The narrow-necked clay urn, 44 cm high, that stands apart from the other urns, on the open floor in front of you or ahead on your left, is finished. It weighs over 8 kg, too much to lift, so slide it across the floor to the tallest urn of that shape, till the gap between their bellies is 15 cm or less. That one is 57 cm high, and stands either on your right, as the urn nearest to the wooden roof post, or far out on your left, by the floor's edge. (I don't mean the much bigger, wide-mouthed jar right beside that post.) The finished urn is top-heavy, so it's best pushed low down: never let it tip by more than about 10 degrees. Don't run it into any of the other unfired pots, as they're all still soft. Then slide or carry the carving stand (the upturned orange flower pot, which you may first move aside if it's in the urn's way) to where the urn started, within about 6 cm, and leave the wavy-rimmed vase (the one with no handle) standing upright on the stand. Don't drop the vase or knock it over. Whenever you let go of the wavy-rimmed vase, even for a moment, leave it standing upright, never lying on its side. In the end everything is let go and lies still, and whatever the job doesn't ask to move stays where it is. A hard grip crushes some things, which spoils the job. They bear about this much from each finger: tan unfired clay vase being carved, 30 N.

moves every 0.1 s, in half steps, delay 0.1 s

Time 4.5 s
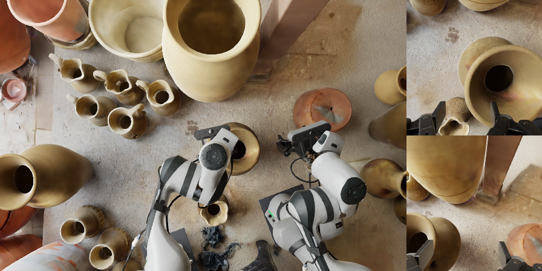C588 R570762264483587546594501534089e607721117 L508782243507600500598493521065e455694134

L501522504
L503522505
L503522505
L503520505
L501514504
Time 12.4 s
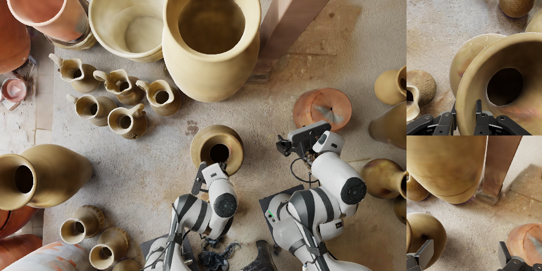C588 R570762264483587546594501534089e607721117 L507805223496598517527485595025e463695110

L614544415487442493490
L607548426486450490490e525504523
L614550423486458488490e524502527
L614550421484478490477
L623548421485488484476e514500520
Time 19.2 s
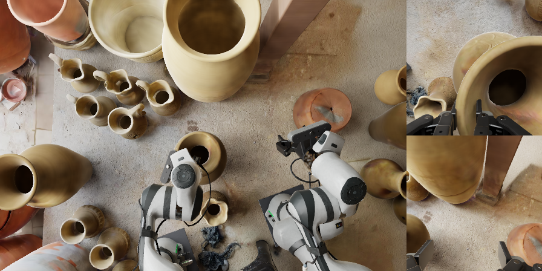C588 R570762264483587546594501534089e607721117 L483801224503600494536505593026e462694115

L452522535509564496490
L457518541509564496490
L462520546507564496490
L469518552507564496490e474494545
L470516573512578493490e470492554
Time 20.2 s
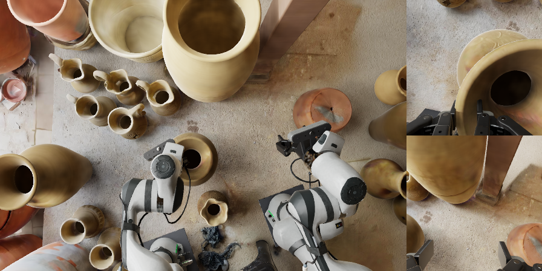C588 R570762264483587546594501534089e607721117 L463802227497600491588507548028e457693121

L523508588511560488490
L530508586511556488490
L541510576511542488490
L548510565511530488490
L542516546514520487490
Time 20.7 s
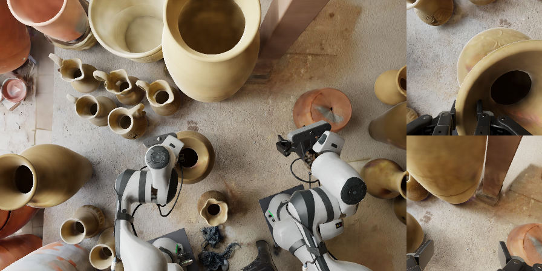C588 R570762264483587546594501534089e607721117 L458802234496599491597506522028e454693127

L534522529514516485490
L523526516516514483490
L515528506518512484490
L516528500518510484490
L523522498520508484490
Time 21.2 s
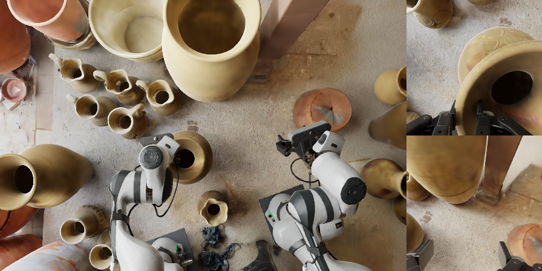C588 R570762264483587546594501534089e607721117 L453803233497600491598504518028e453693127

L533518498518508484490
L534518496516508485490
L529520491514506485490
L526520488512506484490
L521522483512506486490
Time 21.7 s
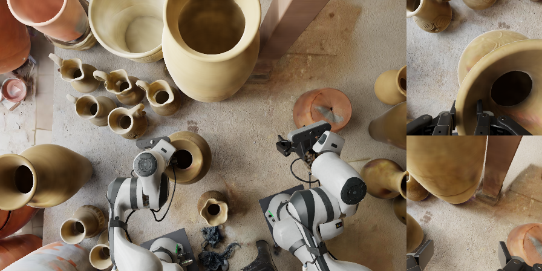C588 R570762264483587546594501534089e607721117 L452804233499600496599501517028e454693123

L516522479510506486490
L516520479509504488490
L516520479507504489490
L516520479506504491490
L516520479506506491490
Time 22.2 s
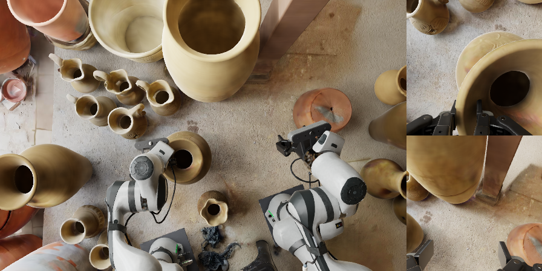C588 R570762264483587546594501534089e607721117 L452804233502600498599498517027e454693121

L516522479504506491490
L500500500500500500490
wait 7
L491500485502500499490
L480504472505500495490
L466508448510500492490
L449512423513500489490
L443516416515502489490
L439518406515504491490
L441520407514504495490
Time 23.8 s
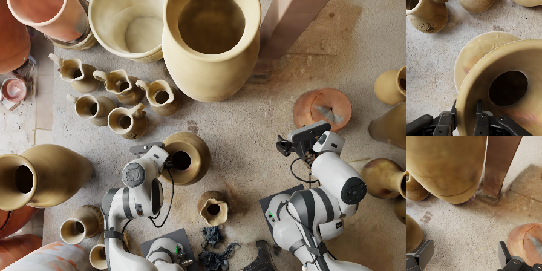C588 R570762264483587546594501534089e607721117 L449804229507600502598493519026e455693117

L452522420509506496490
L465524436506508500490
L477524443504498501490
L485526445504488501490
L491528438502472500490
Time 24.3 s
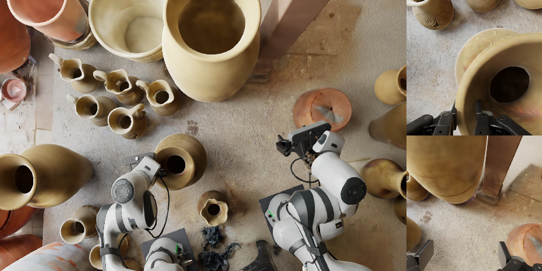C588 R570762264483587546594501534089e607721117 L444804223509599506597490523026e456695108

L495526429502462500490
L500526424502454500490
L506528419502452500490
L510532420501452502490
L510532420501452502490
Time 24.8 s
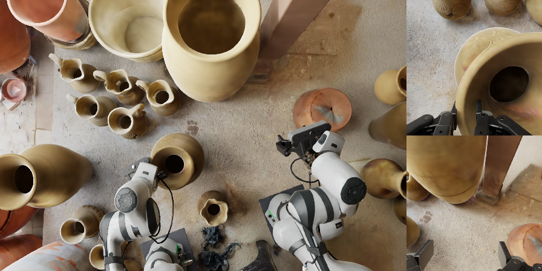C588 R570762264483587546594501534089e607721117 L446804218507599509586490549025e460697101

L514536421501452502490
L517540424500450500490
L519542424500450500490
L522546427498450500490
L526550428498450500490
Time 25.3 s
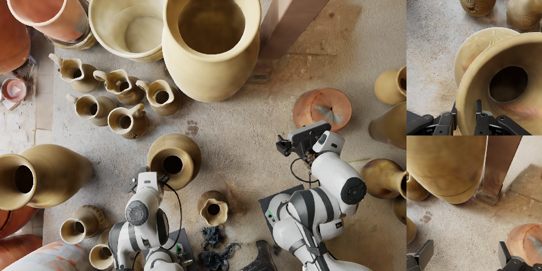C588 R570762264483587546594501534089e607721117 L450804212502599513564489576025e466702091

L530544429496448499490
L543546428497438497490e562560433
L554550423496428499490e572570425
L555554421496432499490
L547558427494444499490
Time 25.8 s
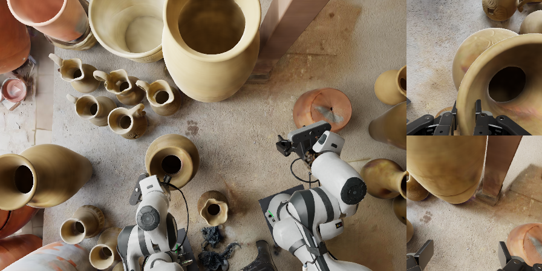C588 R570762264483587546594501534089e607721117 L455804210498599514535488593024e471706086

L547552435493450496490
L555548446493450494490e542546465
L573550448492446492490e548546471
L578550451492450492490
L591554457493440488490e558546483
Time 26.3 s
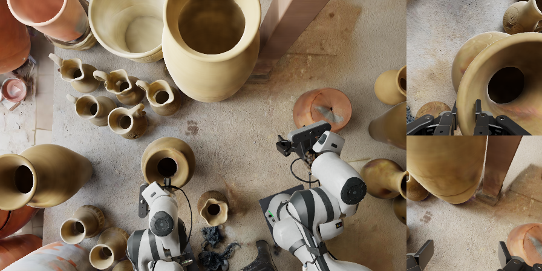C588 R570762264483587546594501534089e607721117 L456804208491599514506486599024e478711081

L613556460493430488490e569550486
L609554461490440489490
L612558466492436484490e568544498
L630558466492444484490e569548497
L624554465489464485490e565546494
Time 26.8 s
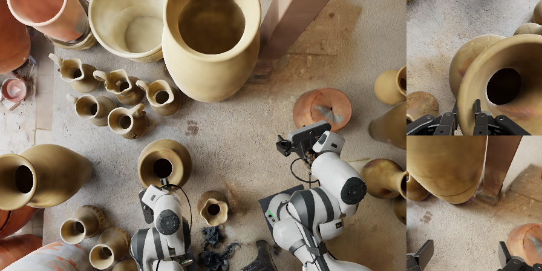C588 R570762264483587546594501534089e607721117 L457803208485598513476484596023e481713082

L632558465490470481490e560546492
L633552463491482479490e551544486
L653556464492486475490e548544483
L636552460491498479490
L603546466492506482490
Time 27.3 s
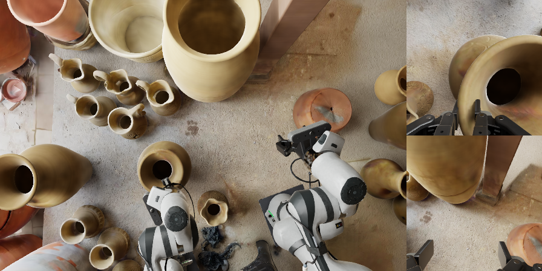C588 R570762264483587546594501534089e607721117 L462803207483598511459483590023e488717083

L568540474491508479490
L546536481489508477490
L517536490490508475490
L496536499488510472490
L498536501488512472490
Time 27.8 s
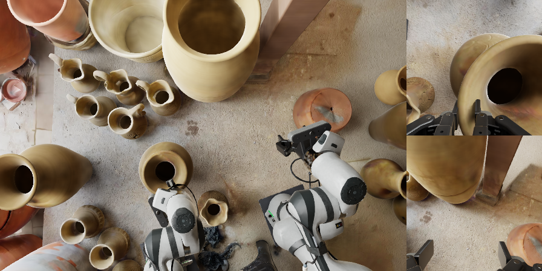C588 R570762264483587546594501534089e607721117 L463803207483598510457483589023e491720082

L497536505490514475490
L506536508490514475490
L516534508491516477490
L525530508493520478490
L520528511495520480490
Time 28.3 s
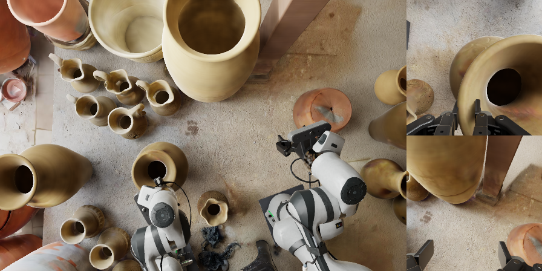C588 R570762264483587546594501534089e607721117 L455803208488599507453488588023e492717088

L513526514494520482490e484466539
L508524516496518484490e486468540
L501522519496518484490
L497520520497518487490
L490520522499518487490
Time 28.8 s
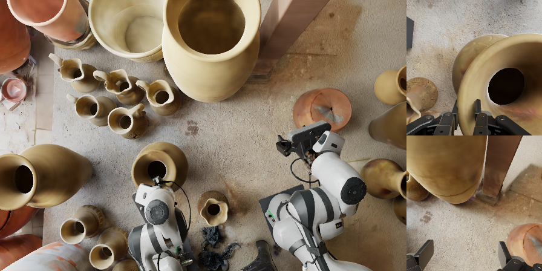C588 R570762264483587546594501534089e607721117 L455803208492600505454492588024e491714090

L490518522501516488490
L490518522502516490490
L490514522502516492490
L490512522504516493490
L490512522504516493490
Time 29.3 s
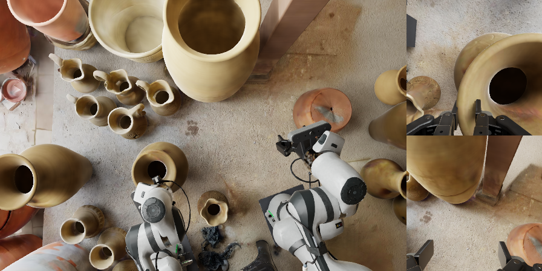C588 R570762264483587546594501534089e607721117 L455803208495600503454495589024e490713092

L500500500500500500490
hold
hold
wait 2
Le498500500
Le499500498
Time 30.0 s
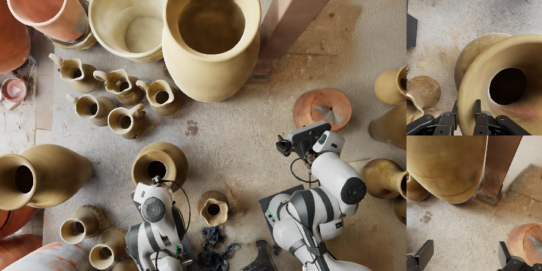C588 R570762264483587546594501534089e607721117 L455803208495600503453495588024e490713092

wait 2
L485498509501502496490
L469500515500502494490
L443500529501502488490
L417500543500502484490
L410504548500502484490
L409506551501500486490
L413508551502498490490
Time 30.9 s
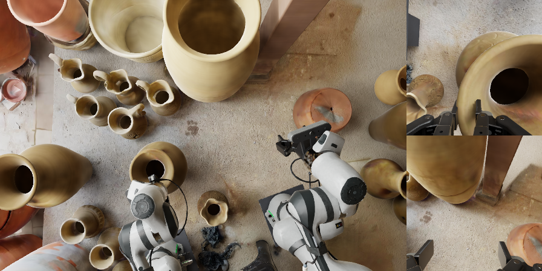C588 R570762264483587546594501534089e607721117 L451802209501600500454500589025e489710097

L426512541503500497490
L434512535504502501490
L433514522505518503490
L426514515507530506490
L419512509507544504490
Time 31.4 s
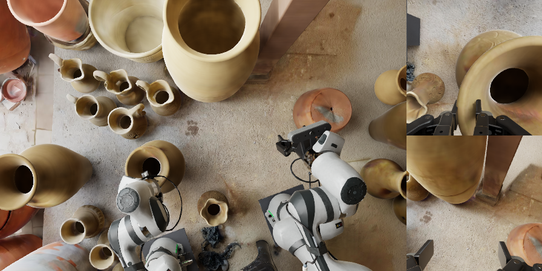C588 R570762264483587546594501534089e607721117 L447801211506600498457504590025e486706103

L414508507509552504490e458474518
L395506515513562505490e450470518
L396506519516562504490
L409510527514560503490e441466522
L400512539519570507490e434462525
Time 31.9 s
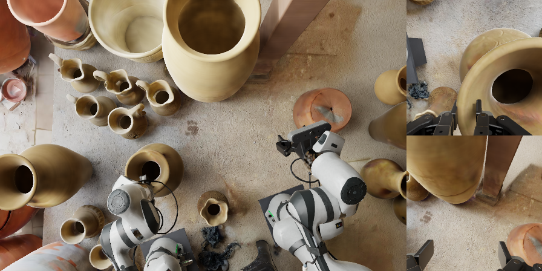C588 R570762264483587546594501534089e607721117 L442801205508599493482508598025e485705103

L398514545519568505490
L416512555518562502490e426458533
L400512578527580507474e416454539
L389506598533590502474e406450545
L395510600532578504475e408450547
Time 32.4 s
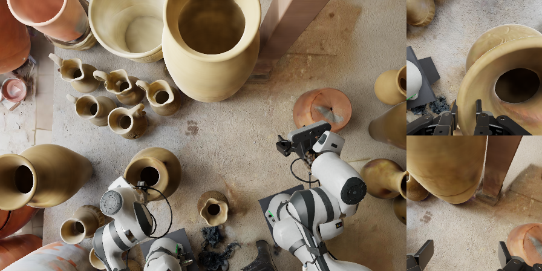C588 R570762264483587546594501534089e607721117 L436802198508599486503513599026e482704103

L396512602532580504490e406450547
L395516606532574504490
L418520605527562500490
L441518605523560499490e411456558
L445512620525570498490e405456559
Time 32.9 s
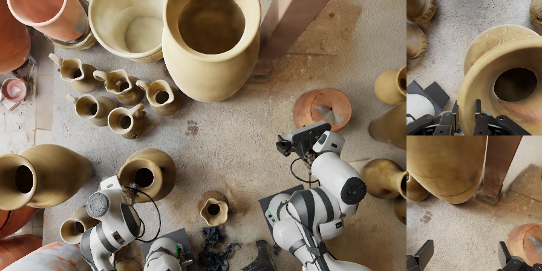C588 R570762264483587546594501534089e607721117 L423801197504599488538510592024e478701105

L451506624524568496490e400456562
L445508637526588496490e387452567
L446512635526584496490e385452566
L444516641524574496490
L461516631520566495477e398462571
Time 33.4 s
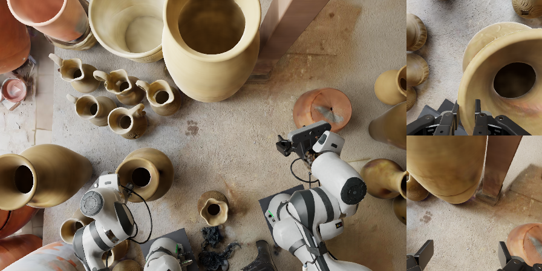C588 R570762264483587546594501534089e607721117 L416801199502599488562508578023e473699108

L464514637522576495477e396464571
L471520633518574492477
L485524626516570492490
L498528625515568491490
L511526622514564493490e424484564
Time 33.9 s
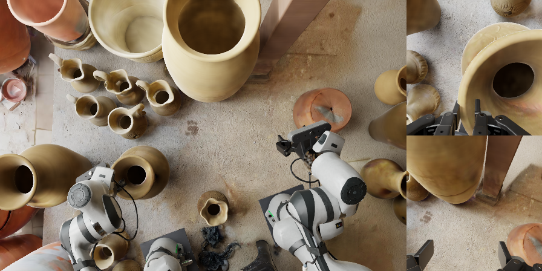C588 R570762264483587546594501534089e607721117 L406801206500599490584506553022e464695115

L515528630516572494490
L521532621514556493490e428486558
L524528617516554494490e431488553
L522536592515538491490
L521540565515524489490
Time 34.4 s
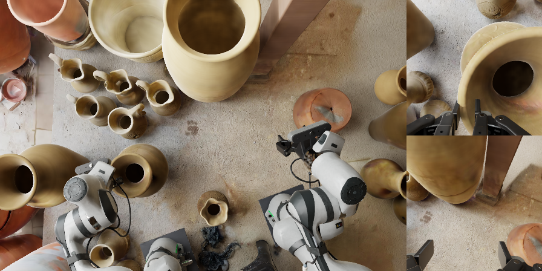C588 R570762264483587546594501534089e607721117 L402801211498600491595505532022e459694118

L514544543517518488490
L511540532517514490490
L505540522517514490490
L499540514517514490490
L494538509516512494490
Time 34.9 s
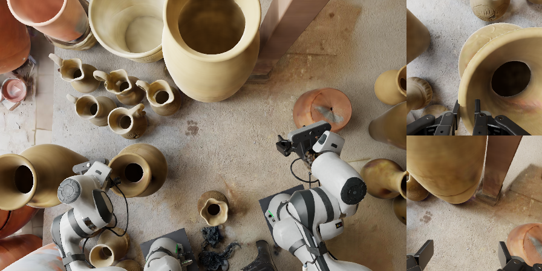C588 R570762264483587546594501534089e607721117 L400801212502600494596500529022e457693119

L489538503516512496490
L485536500513512497490
L483536496511512499490
L478536490511510499490
L474536487511510499490
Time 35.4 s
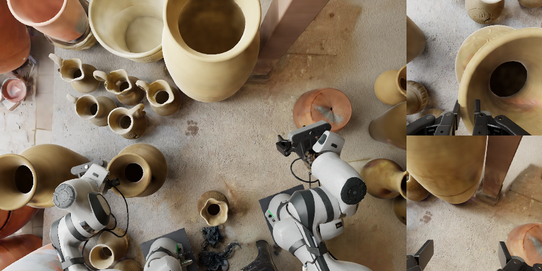C588 R570762264483587546594501534089e607721117 L400801212505600498596496528022e457694118

L475534485508510500490
L475534485508510502490
L473534485505510503490
L473534485505510503490
L473534485505510503490
L500500500500500500490
hold
L501500502
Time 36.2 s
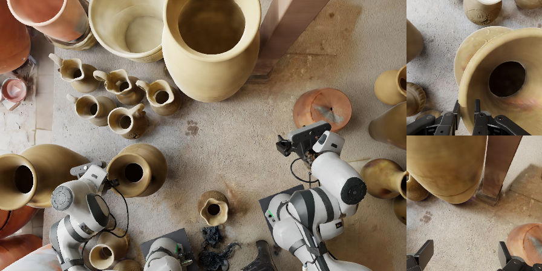C588 R570762264483587546594501534089e607721117 L400801212507600499596494528022e457694117

hold
hold
hold
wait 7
L501500504500502500534
L501500504500502500534
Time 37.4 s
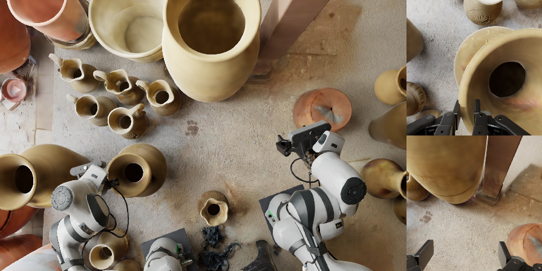C588 R570762264483587546594501534089e607721117 L400801212507600499596494528021e457694117

L501500504500502500534
L496498509503502503523
L495496513503502503510
L495498513
L495498513
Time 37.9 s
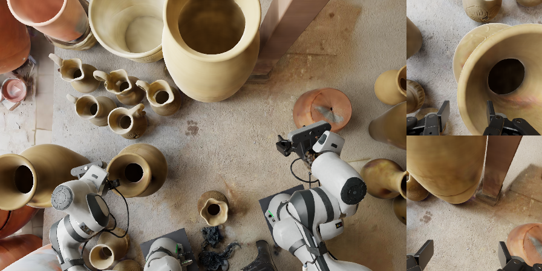C588 R570762264483587546594501534089e607721117 L401801211508600498596493528055e457694117

L496500509
L496502507
L497504503
L498504501
L498506500
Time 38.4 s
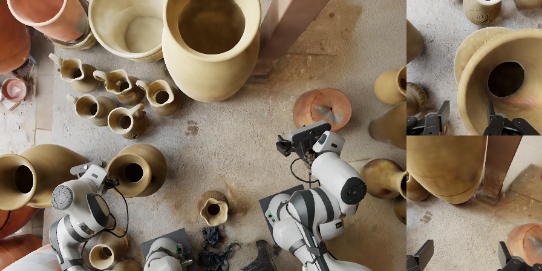C588 R570762264483587546594501534089e607721117 L400800213506600499596494527055e456694117

L500508502
L499510504
L498516508502500500500
L498520510
L498520510
L500520508
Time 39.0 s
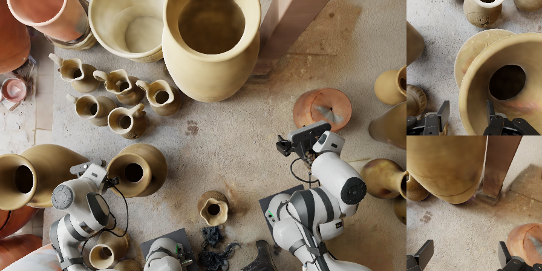C588 R570762264483587546594501534089e607721117 L400801214506600500596494527055e456693118

L500520510502500500500
L500518510
L500516508
L501516504
L501512502500498500460
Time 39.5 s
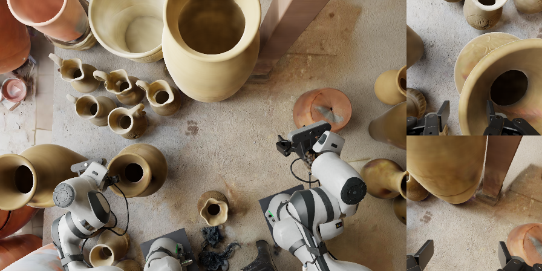C588 R570762264483587546594501534089e607721117 L399804216506600501596494527055e454693119

L504510501500498500460
L504506501500498500460
L504506499500498500464
L497506497500498502473
L499506498500498502473
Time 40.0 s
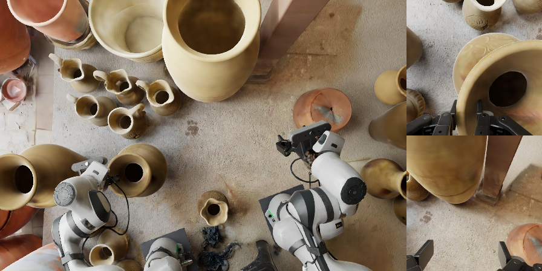C588 R570762264483587546594501534089e607721117 L400804216506600501596494527027e454693120

L499506498500498502473
L499506498
L499506498
L499506498
L499506498
L499506498
L499506498
L499506498
L499506498
L499506498
L499506498
L499506498
L499506498
L495506480502498500490
L488504464504498501490
L481504436508500500490
L474502407511500499490
L472502398511500499490
L472506388506500500490
L476506391504502501490
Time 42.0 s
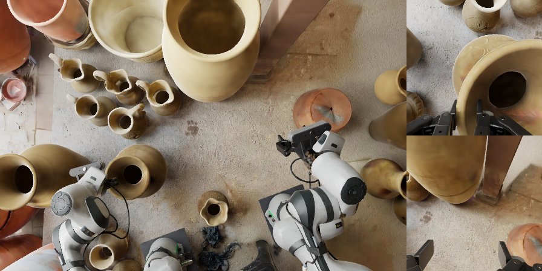C588 R570762264483587546594501534089e607721117 L398804213507599507596491527027e456694116

L482510407
L489514421498506501490
L494518424498494501490
L498520423496480501490
L503522414496464499490
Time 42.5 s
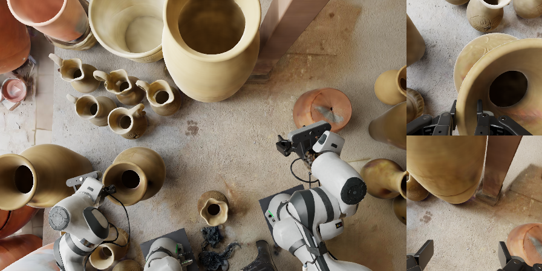C588 R570762264483587546594501534089e607721117 L397804207507599511595491530028e460695110

L507518407494452499490
L514518404494446499490
L522520404494444499490
L530522406494444499490
L535526408492444498490
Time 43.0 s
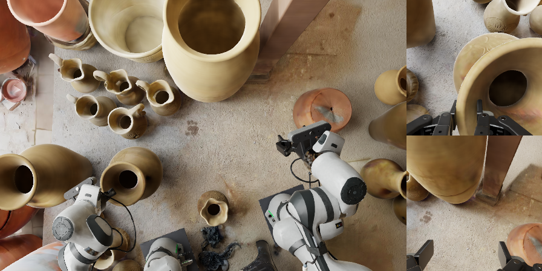C588 R570762264483587546594501534089e607721117 L397804202503599513582490556027e465697105

L539528411492444498490
L543532412493444496490e597552456
L549534403489442493490e601554457
L555538386486438490490e612560454
L552542391485458492490
